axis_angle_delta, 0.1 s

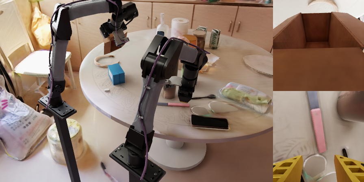R 391 -212 73, 15 17 -97, 87 44 21, 44. L 393 256 265, 38 65 -66, -92 33 -21, 72. Camera -427 -637 730, 61 54 -57, 66 -75 0

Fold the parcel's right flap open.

right position: 0.0 0.0 0.0; rotation: -0.19 0.77 -0.61 0.1; gripper: 4.3
left position: -0.5 -0.1 -0.2; rotation: -0.98 0.10 0.15 17.7; gripper: 5.6
